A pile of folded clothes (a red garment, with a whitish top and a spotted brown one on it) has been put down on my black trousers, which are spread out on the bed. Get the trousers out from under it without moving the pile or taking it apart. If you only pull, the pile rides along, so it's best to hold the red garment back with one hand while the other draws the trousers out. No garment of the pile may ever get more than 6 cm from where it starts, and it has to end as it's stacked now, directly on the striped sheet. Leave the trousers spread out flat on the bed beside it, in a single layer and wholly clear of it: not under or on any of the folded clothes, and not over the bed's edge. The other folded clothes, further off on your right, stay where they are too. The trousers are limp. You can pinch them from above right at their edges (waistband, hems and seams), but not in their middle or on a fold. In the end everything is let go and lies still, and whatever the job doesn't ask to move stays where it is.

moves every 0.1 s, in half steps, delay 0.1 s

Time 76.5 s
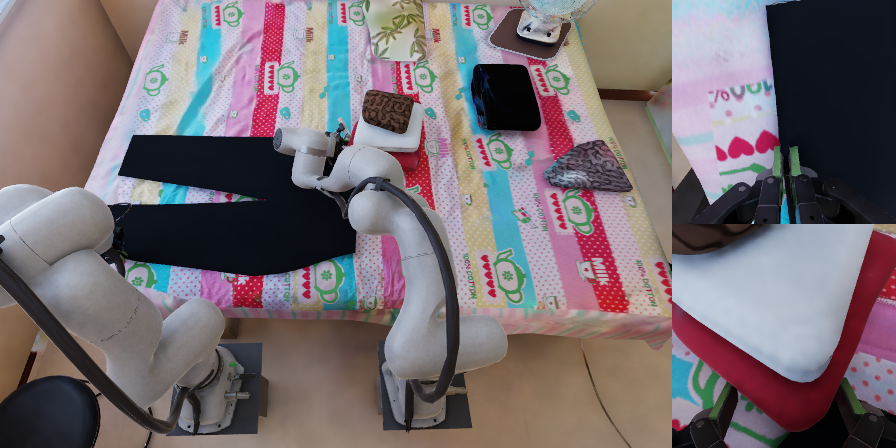C562 R526792481574559531539500408091e538705369 L334793375500600499518501598010e386641318

R496496500 L468492522502512496490
R496496500 L481496536502512496490
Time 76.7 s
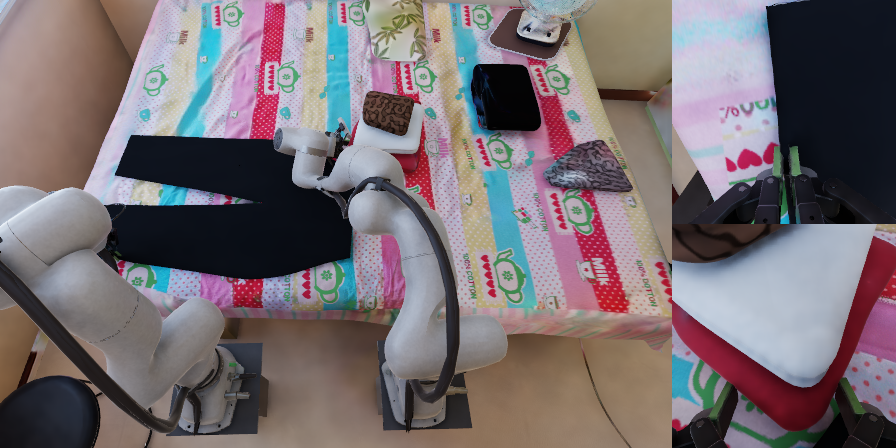C562 R526792481574559531539500408091e538705369 L330792375499600500520501598010e385642318

R496496500 L489496537502510496490
R496496500 L495496536502508496490
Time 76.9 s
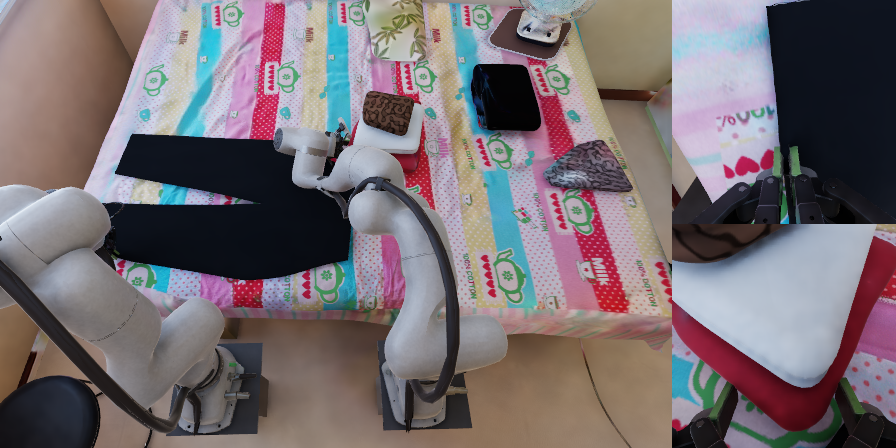C562 R526792481574559531539500408091e538705369 L329792377499600500521501598010e384643319

R496496500 L499494536502508496490
R498496500 L500494534502508496490
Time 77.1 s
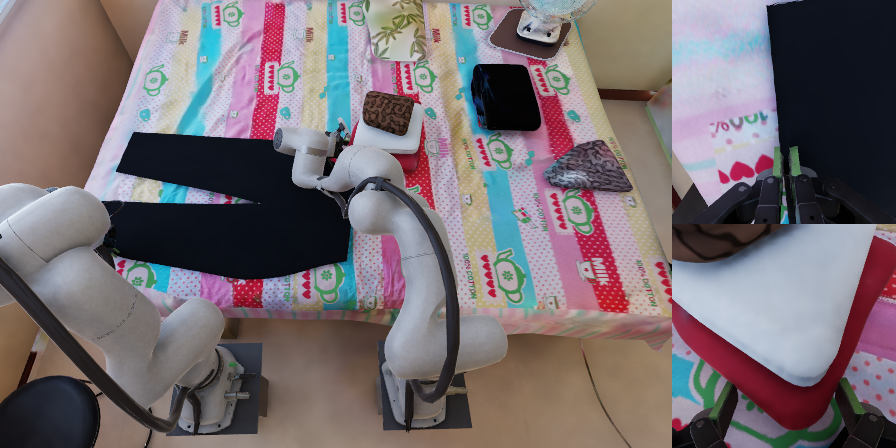C562 R526792481574560531539500408091e538705369 L328793378499600500522500598010e383643320

L500492534500508496490
L502492530500506496490
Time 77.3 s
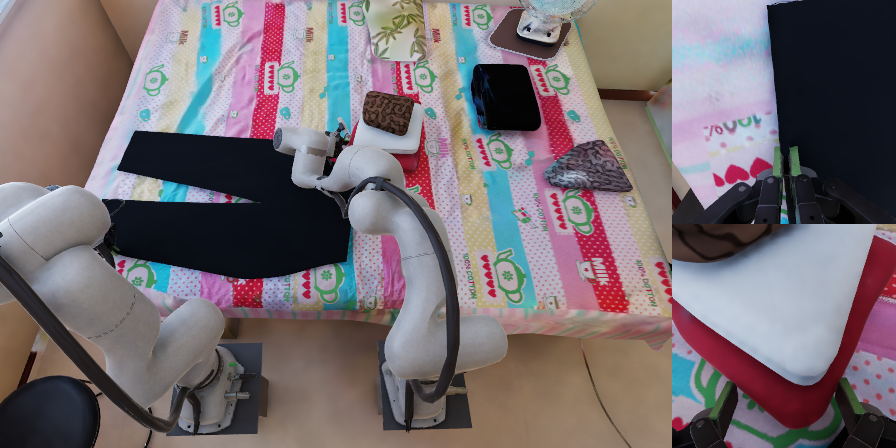C562 R526792481574560531539500408091e538705369 L328793380499600500523500597010e383644321

L502492528500506496490
L502492526502506496490
